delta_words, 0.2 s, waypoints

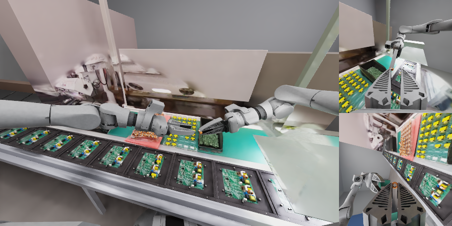R 166 362 450, -92 39 -2, 38 91 16, 18. L 92 327 418, 94 31 14, 18 -8 -98, 35. Base. Camera 649, 0 50 87, 100 0 0

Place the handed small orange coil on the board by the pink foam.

R left 7 up 20 near 13 tipnear 6 cw 5 tipleft 6 close 8 L right 1 down 2 near 1 open 1 B500500500
